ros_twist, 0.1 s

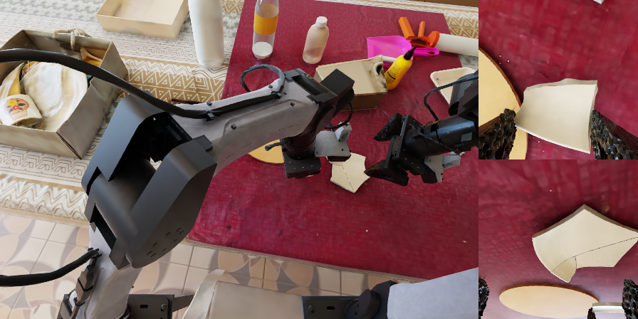R 315 -301 70, 22 34 -91, -91 42 -6, 93. L 303 -136 39, 4 -21 -98, -100 -10 -2, 53. Camera 54 3 551, 46 -1 -89, 1 -100 1

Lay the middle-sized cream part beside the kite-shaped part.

right_twist: {linear: {x: 0.000, y: 0.000, z: 0.000}, angular: {x: 0.00, y: 0.00, z: 0.00}}
right_gripper: {position: 0.094}
left_twist: {linear: {x: -0.009, y: -0.028, z: -0.074}, angular: {x: 0.02, y: 0.00, z: -0.21}}
left_gripper: {position: 0.045}
